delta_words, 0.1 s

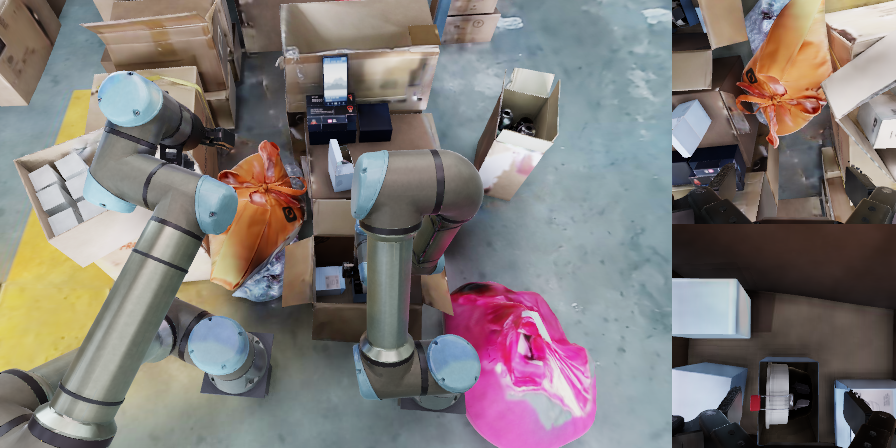R 109 1252 489, 1 99 -14, -100 0 -7, 83. L -269 671 573, 4 87 49, -100 1 7, 88. Camera 1403, 1 87 49, 100 -1 0

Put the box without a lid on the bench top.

R right 2 down 40 near 8 tipaway 0 close 1
